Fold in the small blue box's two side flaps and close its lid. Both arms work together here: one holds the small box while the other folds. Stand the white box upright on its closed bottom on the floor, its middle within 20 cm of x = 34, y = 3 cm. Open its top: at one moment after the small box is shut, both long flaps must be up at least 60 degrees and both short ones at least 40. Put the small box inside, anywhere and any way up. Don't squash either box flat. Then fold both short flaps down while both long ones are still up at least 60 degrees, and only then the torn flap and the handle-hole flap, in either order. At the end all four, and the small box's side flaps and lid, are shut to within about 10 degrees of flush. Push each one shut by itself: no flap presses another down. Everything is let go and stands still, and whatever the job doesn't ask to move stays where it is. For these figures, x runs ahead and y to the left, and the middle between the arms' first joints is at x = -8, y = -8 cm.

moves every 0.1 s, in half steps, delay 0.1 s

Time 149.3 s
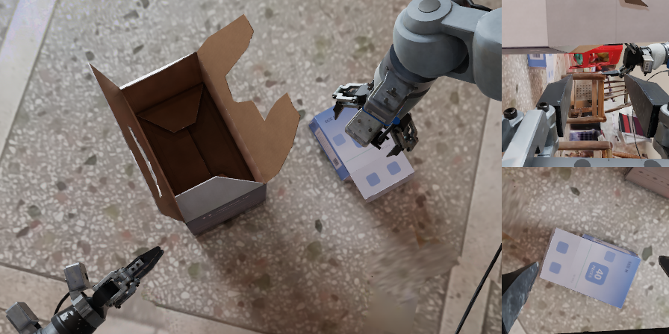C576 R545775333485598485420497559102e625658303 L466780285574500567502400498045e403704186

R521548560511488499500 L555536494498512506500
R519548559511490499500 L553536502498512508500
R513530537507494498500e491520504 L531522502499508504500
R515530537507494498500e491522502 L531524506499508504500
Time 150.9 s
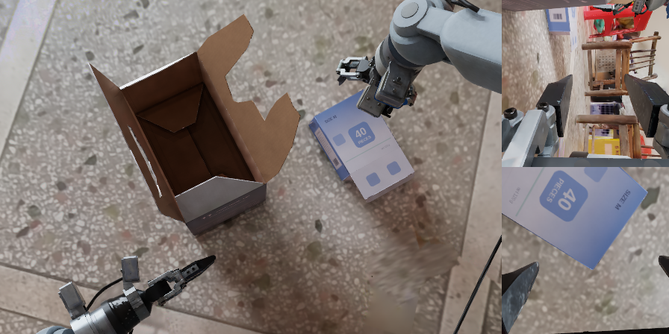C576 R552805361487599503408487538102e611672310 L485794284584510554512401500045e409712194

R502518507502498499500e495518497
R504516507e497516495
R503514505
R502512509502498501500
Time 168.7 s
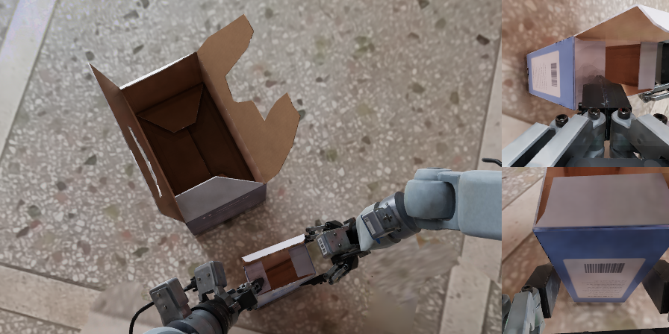C576 R518818282429563469461503592062e623698285 L506798275546578543575440528000e402704192

L438462492
L436454516
L454456541
L473470540
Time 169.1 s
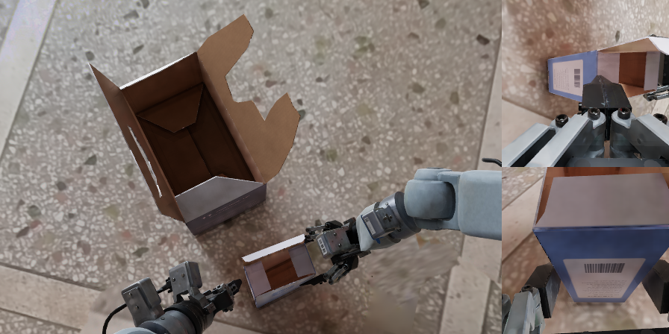C576 R518818282429563469461503592062e623698285 L495792277545578542575441529000e397698191

L481476549
L488478559
L514482564
L548492546
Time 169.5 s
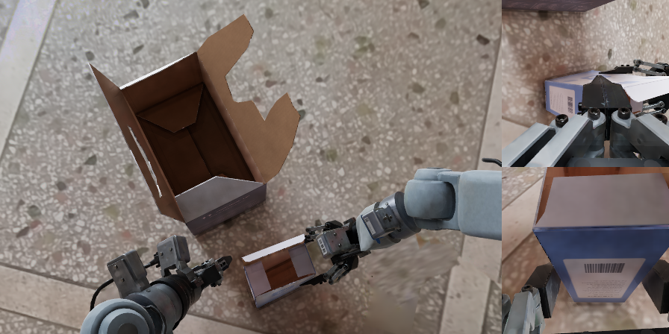C576 R518818282429563469461503592062e623698285 L493788287545578543576441529000e397699195

L556494523e536548514
L543496495e526530495
L536498472
L540500453
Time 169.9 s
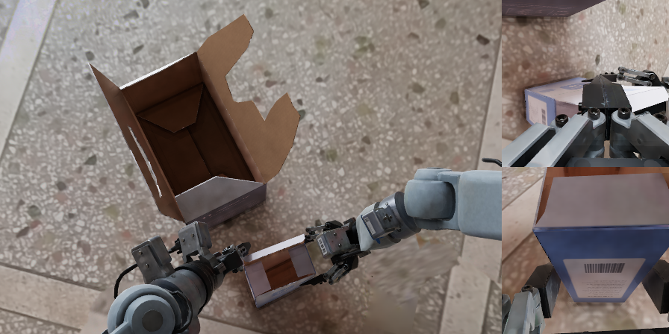C576 R518818282429563469461503592062e623698285 L501788288545578544576441528000e402705197

L534506443
L525520445
L522530450
L514536464
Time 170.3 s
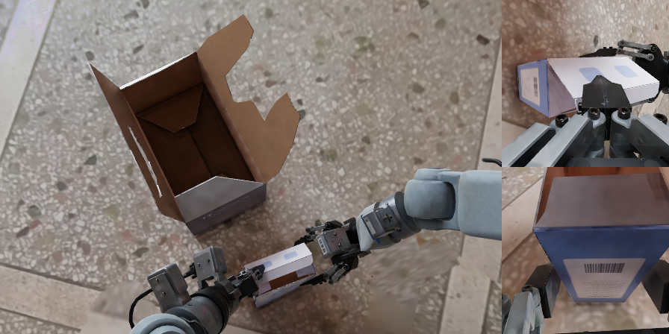C576 R518818282429563469461503592062e623698285 L507790279545578544575441528000e403706193

L509542473
L506538487
L503538488
L502522494e511508489
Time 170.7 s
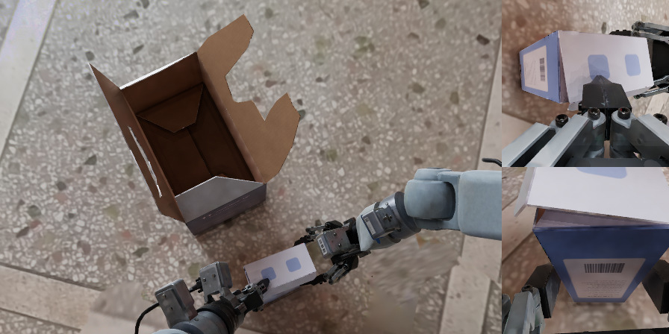C576 R518818282429563469461503592062e623698285 L508797275545578543575440528000e405707191

L499510496e507504489
L488458493
L473414485
L487426494
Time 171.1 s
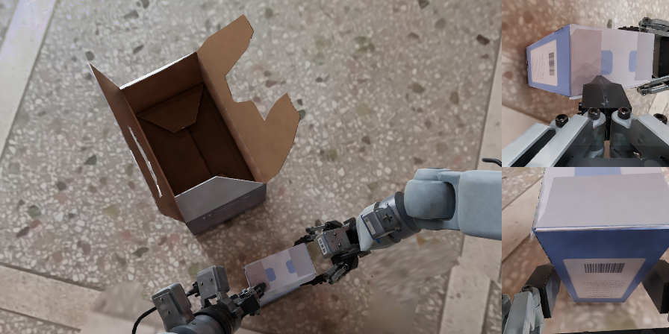C576 R518818282429563469461503592062e623698285 L505792272544579543576442529000e404705189

L504466501
L504496499
hold
hold
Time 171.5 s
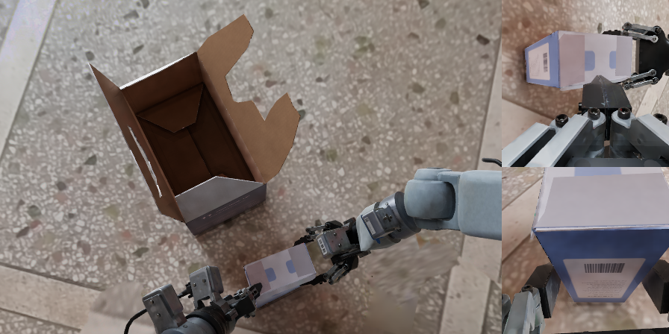C576 R519818282429563469461503592062e623698285 L505788272545578543575440528000e400699187

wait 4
L473488493503498497500
L445478488506496493500
L426478484505494495500
L455484490503496497500
R500500500499500502535 L457482489505496497500
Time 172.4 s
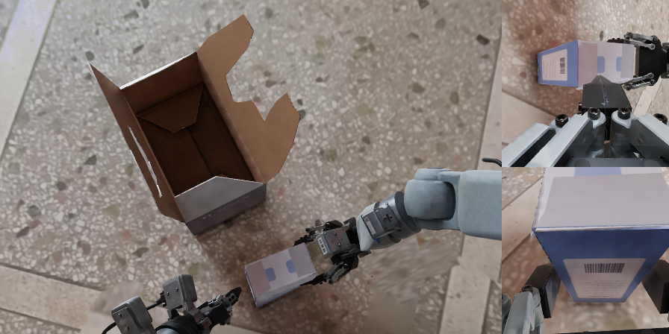C576 R518818282429563469461503592062e623698285 L494784270547575547572437529000e394688183

R500500500499500502535 L446476486506496493500
R500502500500500500527 L428478481505494495500
R498500499500500500509 L453486490505496497500
L457484489503496497500
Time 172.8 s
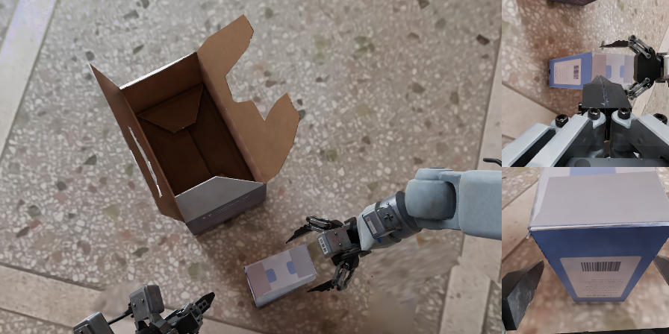C576 R519818282429563469462502592096e623698284 L484779267548571552568433528000e388675181

L442478491505494495500
L428478489505494495500
R504478501505500489500 L431482502505494495500
R508456502512500478500 L427484518505494495500
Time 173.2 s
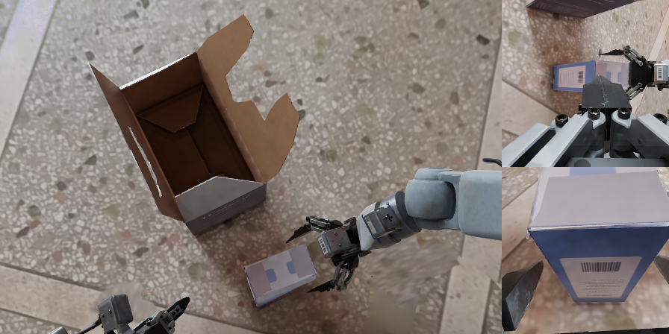C576 R519818282430564469462503592096e623697285 L475774266550566556564428528000e385664180

R499448504510498484500 L442488522505496497500
R485450494508498486500 L449492536504496499500
R487458494510498480500 L457490553505496497500
R481454493511498482500 L455490559506496500500
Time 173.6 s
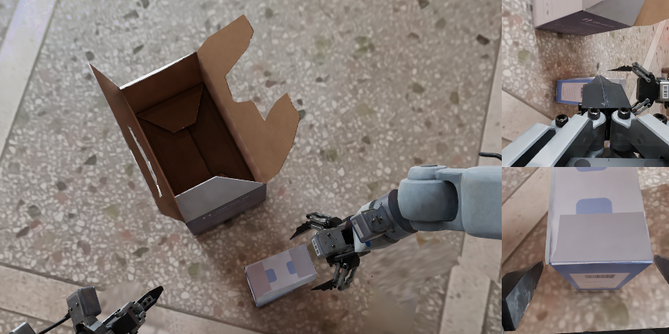C576 R520809282443578475462502593096e628690286 L464771273550563559560425528000e384659181

R473458493510498484500 L460492564
R470462490509498482500 L465494567504498499500
R461460490509498482500 L463492577504496499500
R471472492506498491500 L472496551
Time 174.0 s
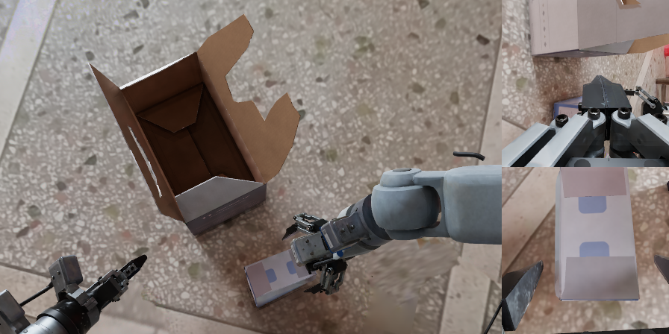C576 R516803281453586480462501593096e627688288 L459770284550561561559424527000e385662181

R485486496 L472494551504496499500e507528498
L470496558e508538500
L460496572504496499500
L470496552
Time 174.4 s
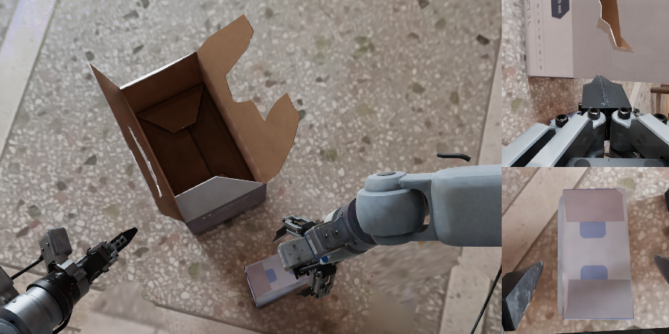C576 R513801280455587481461500592096e626689289 L455769294551559563557422527000e386668182

L470496550502496499500
L472496559
L463492571504496499500
L470494552504496499500
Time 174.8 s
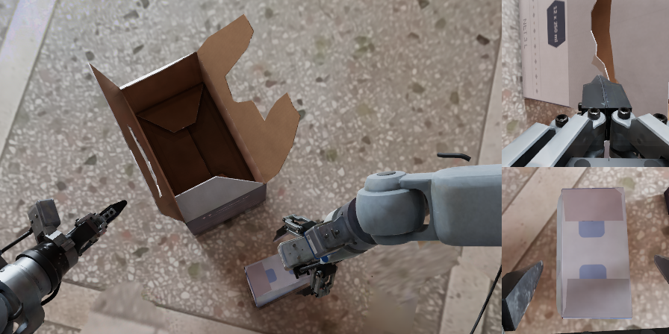C576 R513801281455587481461500592096e626689289 L451767305551557564555421527000e387675184

L475498541
L480496538502498501500
L478496537
L480498530502496499500
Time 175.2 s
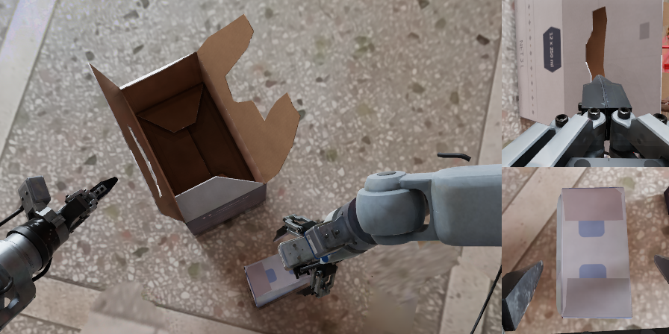C576 R513801281455587481461500592096e626689289 L447766313550556566554420526000e388680187

L483498524
L487500519
L489498518
L488500515
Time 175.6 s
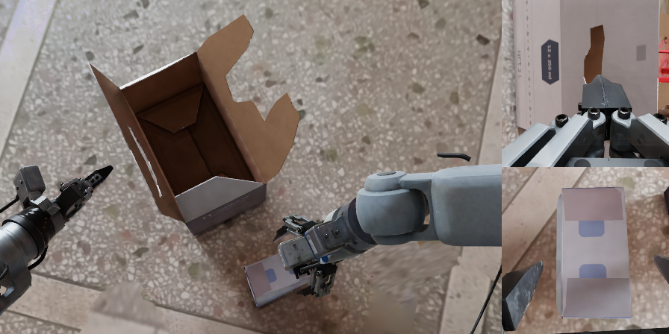C576 R513801281455587481461500592096e626689289 L445766317550555567553419526000e389682189

L488500515
L488500515
L490500514
L492500508
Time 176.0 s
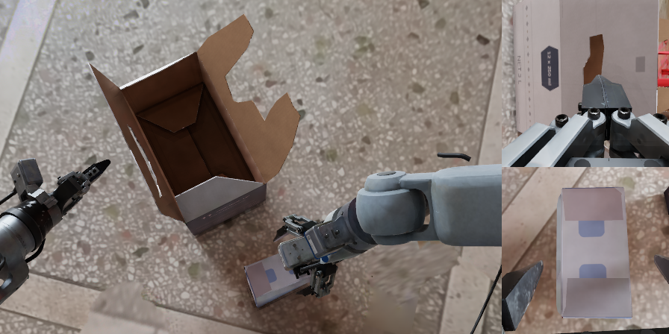C576 R513801281455587481461500592096e626689289 L444766320550555567553419526000e389683190

L493500502
L493500502
L493500502
L493502502
L496502501
hold
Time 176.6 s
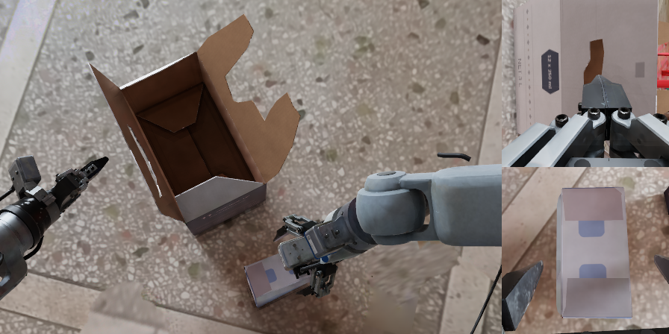C576 R513801281455587481461500592096e625689290 L443766321550555567553420526000e389684190

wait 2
R495514497502500492500
R491528494506500487500
R482532489506498485500
R489536489506500485500
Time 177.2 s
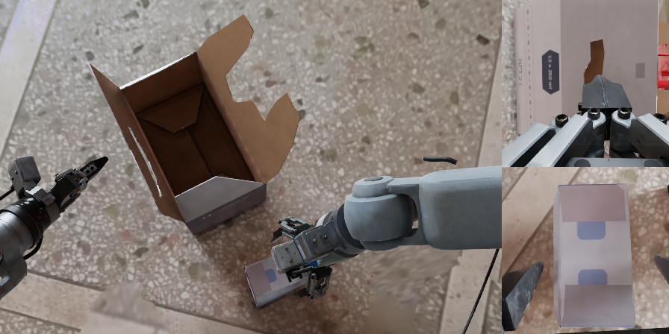C576 R512804280461590483461500592096e622692291 L443766321550555567553420526000e389684190

R490522491502500492462
R500510494499500498462
R502504499499500498472
R501502498500500500491
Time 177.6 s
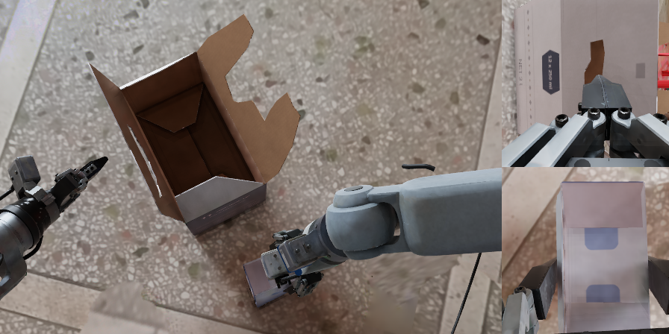C576 R511807279465593485461500592066e618695292 L443766321550555567553420526000e389684190

R502502499500500500493
R502502499500500500493
R501502498498500499493
R501468498497500503490
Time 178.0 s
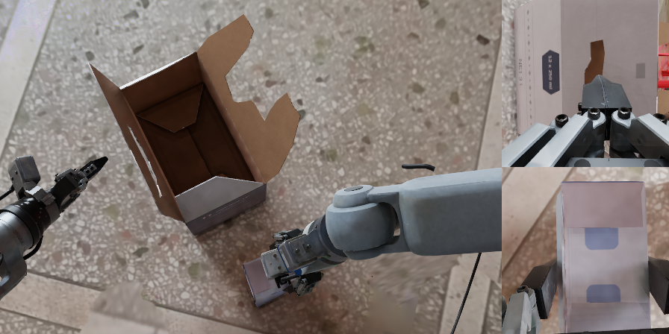C576 R511807279465593485461500592066e619694292 L443766321550555567553420526000e389684190

R501432498495502509490
R490418506498512516490
R485426509500522516490
R489438503498530516490
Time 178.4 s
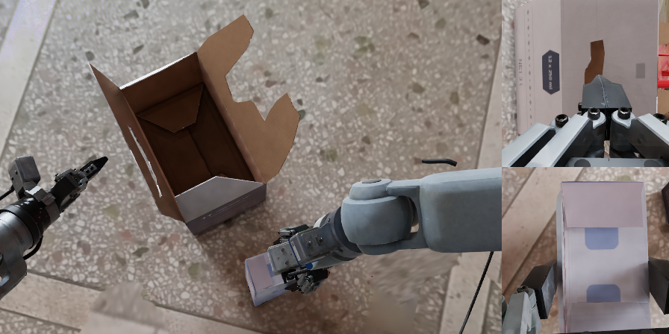C576 R511797280459590486467500594066e625690290 L443766321550555567553420526000e389684190

R489442503498532516490
R489442503498532516490
R487440503498532516490
R486440505499532512504e527480478
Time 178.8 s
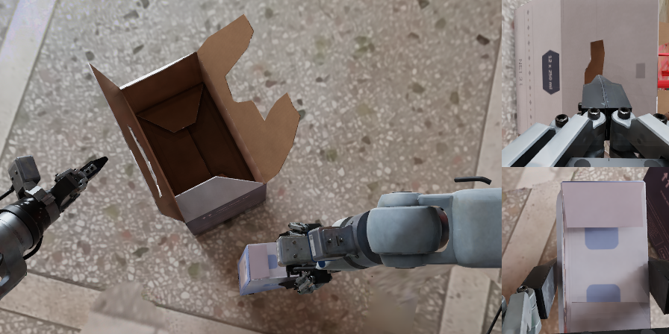C576 R510784282446584497493499600066e633686281 L443766321550555567553420526000e389684190

R486440505499532510500e519482484
R484438506500532508490
R484438506498532506490
R481434509498532501490
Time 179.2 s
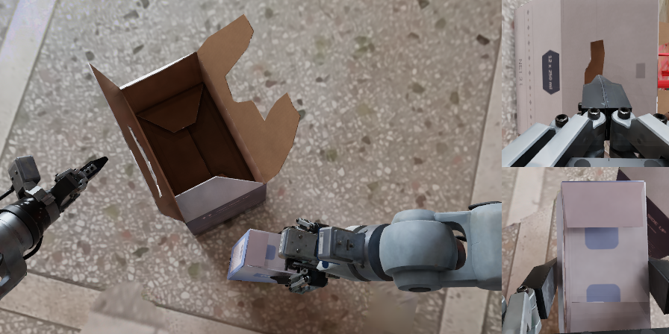C576 R508775283443582508515500599066e636684278 L443766321550555567553420526000e389684190

R480432513498532499490
R473428516499532498490e464516542
R473428516498532493490e446514570
R472424519502530492490
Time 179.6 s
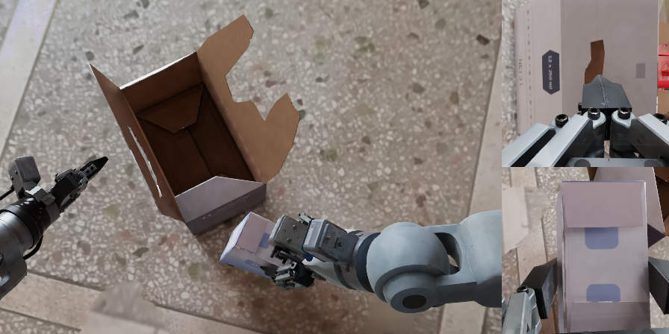C576 R506762286452585521543502590066e631689281 L443766321550555567553420526000e389684190

R470424519502530494490
R478450513501518498504e452526533
R485476509e482498522
R497494505502500501490
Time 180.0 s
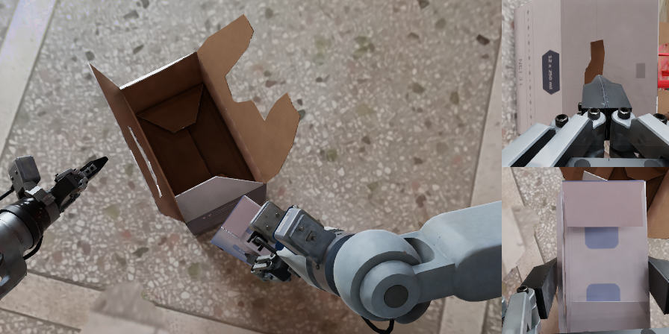C576 R502753288458587526554501584066e622695288 L443766321550555567553420526000e389684190

R498496501
R498496501
R497496503
R498496501
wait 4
R485488525495512503490
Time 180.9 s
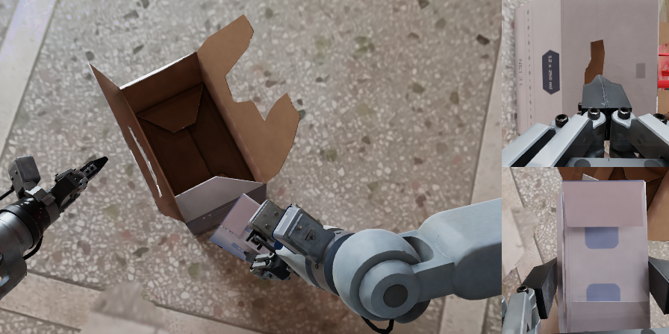C576 R502753289458587527554500584066e621694290 L443766321550555567553420526000e389684190

R471476548490524508490
R472476552494520507490e473484538
R473480553495520505490e469476548
R469480560493524502490
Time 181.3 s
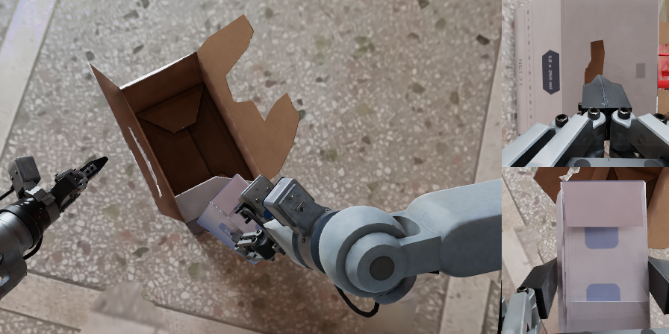C576 R497748296458587526566509575066e615694295 L443766321550555567553420526000e389684190

R473482555495520503490
R470486558498516501490e463478540
R467492562496518499490e454470550
R468492564499518498490
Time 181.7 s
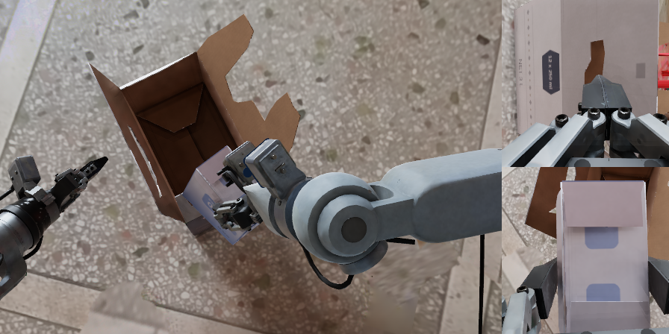C576 R491746305460588528574513566066e609691302 L443766321550555567553420526000e389684190

R471498563499514496490
R468500566498514493490e447468544
R466500572498514493490e444458547
R465500576500512492490
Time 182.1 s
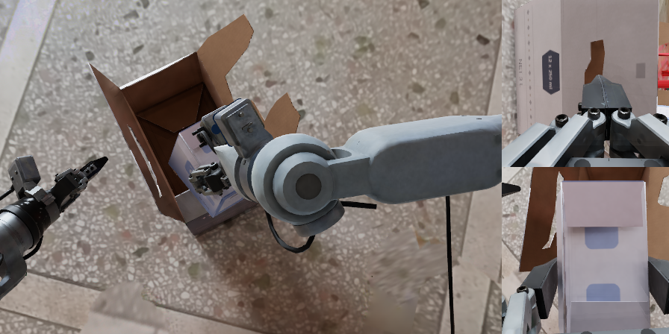C576 R484745318467590530581511557066e597686311 L443766321550555567553420526000e389684190

R466504574500514492490
R467506570500514492490e442462532
R470518566498512491490e446458531
R471530569500510492490
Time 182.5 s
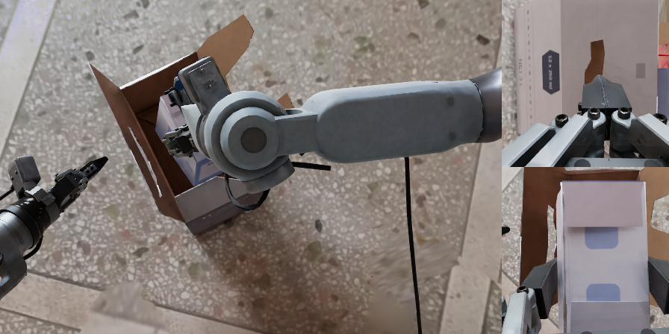C576 R476746331474591531586508550066e586681317 L443766321550555567553420526000e389684190

R483530549500508494504
R492546531502506494500e472484511
R492564523502504494490e473488509
R499566520502502492490
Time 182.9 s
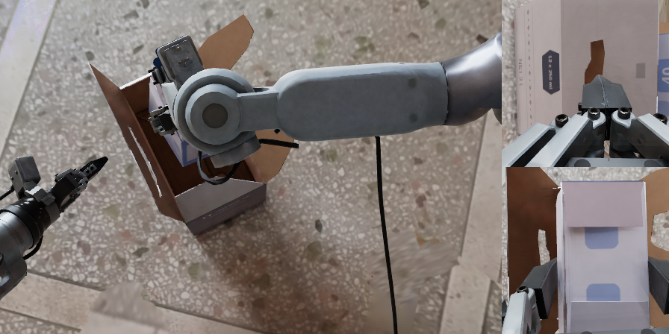C576 R473753337478592532588505546066e579679319 L443766321550555567553420526000e389684190

R500568516
R499576510
R502582507499500496490
R505582505
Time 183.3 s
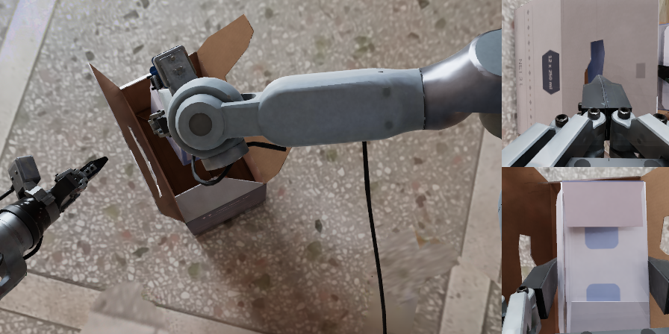C576 R471767341480592534589502546066e575682318 L443766321550555567553420526000e389684190

R503580505499502496490
R505582505
R503582505
R507584504499500498504
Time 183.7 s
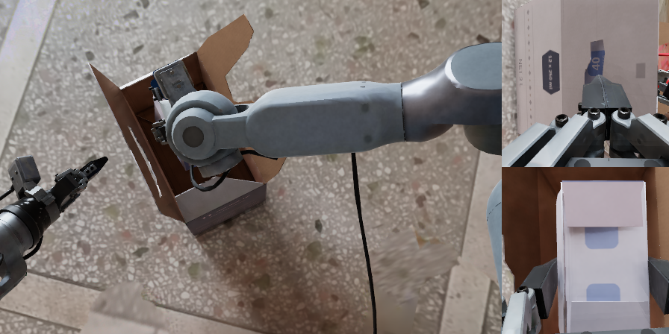C576 R471782342481592534589501546066e571688316 L443766321550555567553420526000e389684190

R506582502499500498490
R506580502499502498493
R506582502501502498493e485546471
R508564502501500498493e492540475
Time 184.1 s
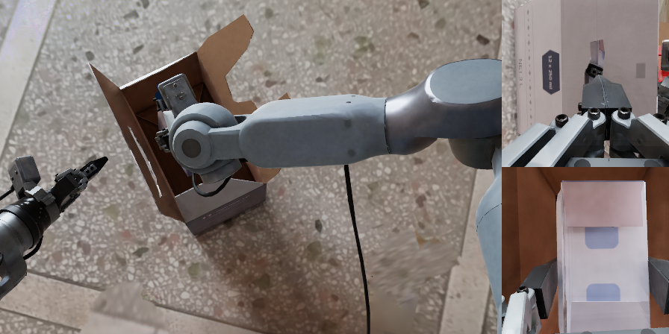C576 R470795343482592534589501546066e569693313 L443766321550555567553420526000e389684190

R509552496
R504542501
R504530499499502498515
R507514498499500498515
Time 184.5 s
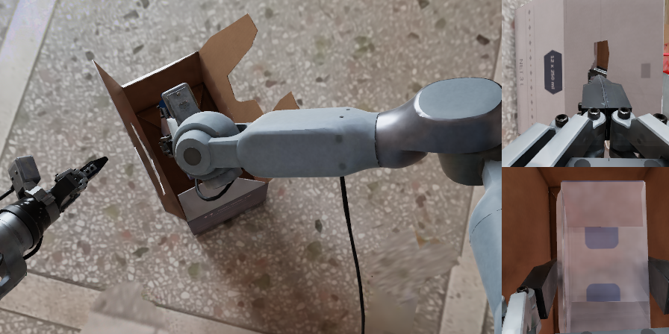C576 R471805342482593533589501546068e567698310 L443766321550555567553420526000e389684190

R504502499500500500512
R504500501
R502466501
R502432501
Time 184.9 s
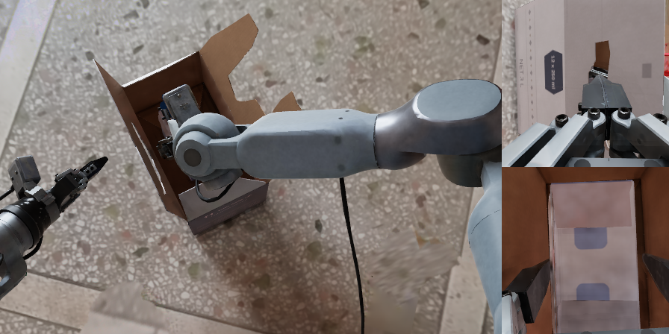C576 R472803342483593533589500545079e568697310 L443766321550555567553420526000e389684190

R494410507500498500460e522484510
R492410508500498500460e518484509
R488410513499500502460
R486408521501500502460
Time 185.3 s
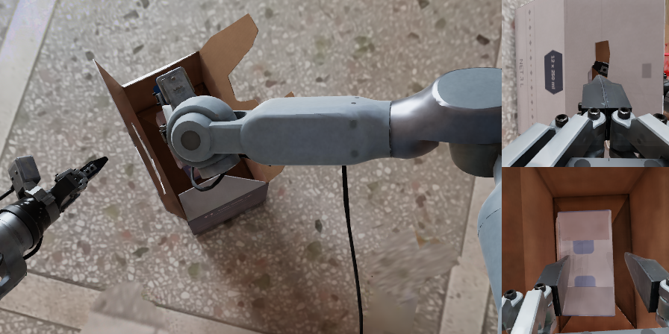C576 R471787343483593533589500546045e570694312 L443766321550555567553420526000e389684190

R485406527501500502462
R487408526500500500474
R493444517502500501492
R495480509
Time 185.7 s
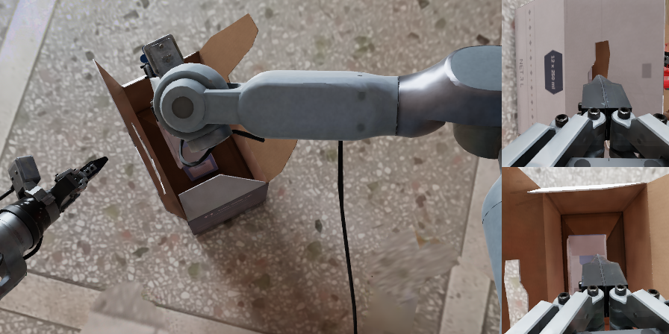C576 R468770348483593533589500545000e570688316 L443766321550555567553420526000e389684190

R502504499e501492504
R504504499e499492504
R504502501
R502502501
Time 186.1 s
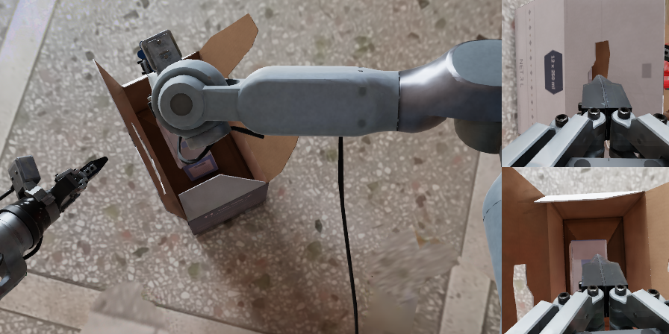C576 R468769348482592534589501546000e570686317 L443766321550555567553420526000e389684190

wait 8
R485500525
R468498551
R463496569
R476496552e464470511
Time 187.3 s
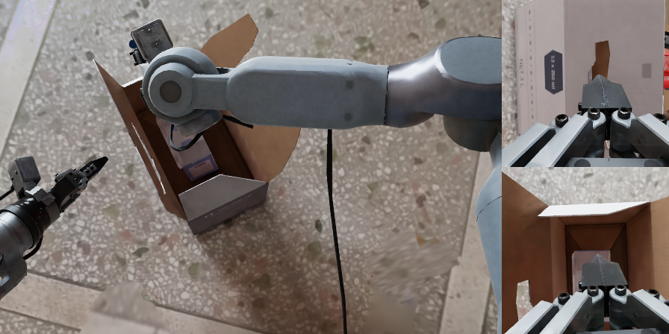C576 R464769353482593533589501546000e566685317 L443766321550555567553420526000e389684190

R478498552e462468511
R471500563
R465500569
R484500545
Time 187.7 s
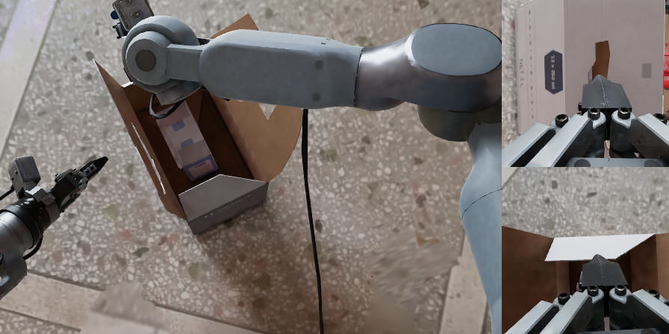C576 R456769365482593533589501546000e556680319 L443766321550555567553420526000e389684190

R495528528e471488499
R495558519e469500494
R500548515
R515542491
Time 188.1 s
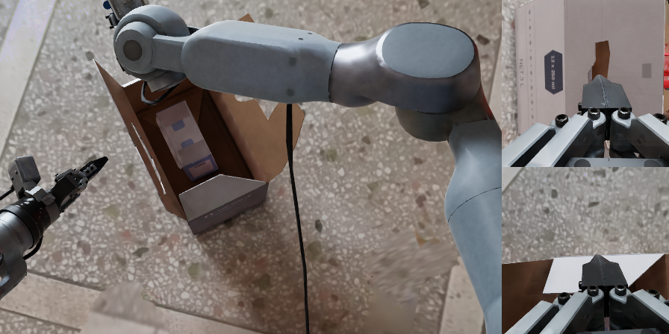C576 R454775369482592533589501546000e551679318 L443766321550555567553420526000e389684190

R519544468
R527550447
R528544441
R521546452
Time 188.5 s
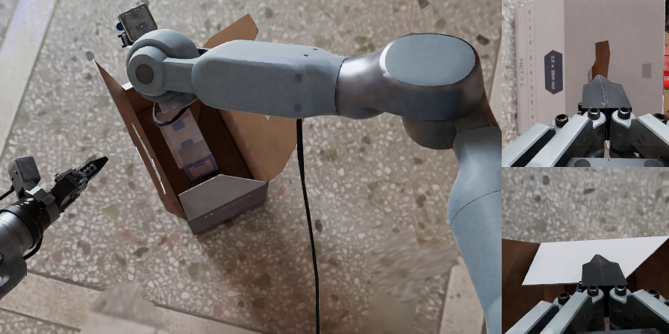C576 R458783363482592534589500545000e554683317 L443766321550555567553420526000e389684190

R515554460e506520491
R511556476
R507552488
R505532495
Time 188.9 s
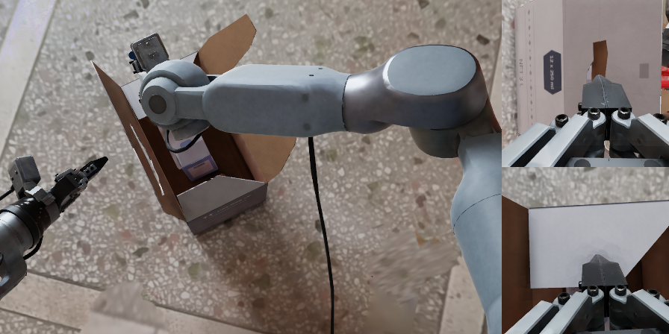C576 R461793357482592534589501546000e556687315 L443766321550555567553420526000e389684190

R505512497
R520476470
R536444441
R531420423
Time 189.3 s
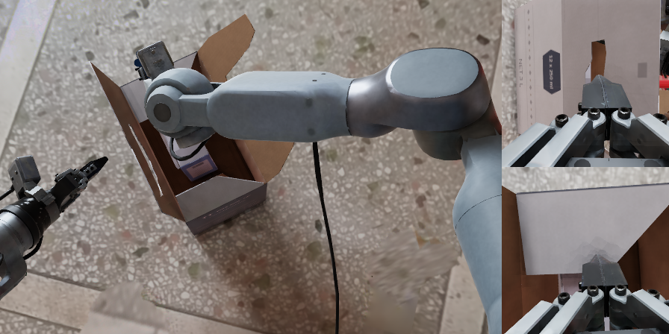C576 R466791352484593534590499544000e560687316 L443766321550555567553420526000e389684190

R524412419e565494505
R525416420e560500501
R526422418
R525442420
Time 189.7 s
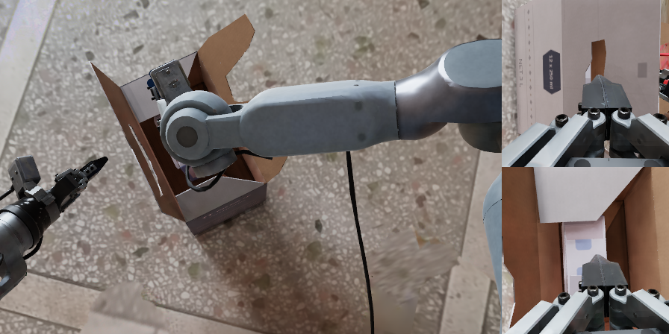C576 R472776340484593534589499545000e571685317 L443766321550555567553420526000e389684190

R525460428
R525472438
R528486435
R533494430e518492501
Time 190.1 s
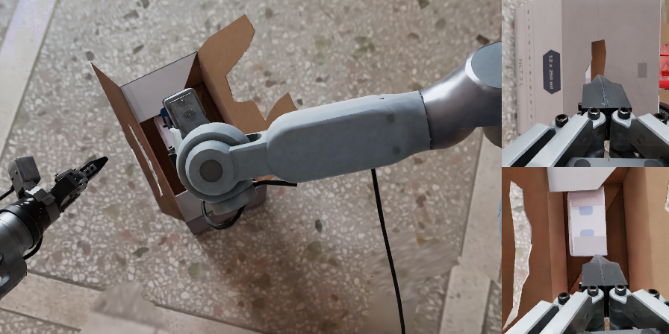C576 R477769327483592534589500545000e577684317 L443766321550555567553420526000e389684190

R535500424e516490502
R522498456
R520504458
R528510448e506494502
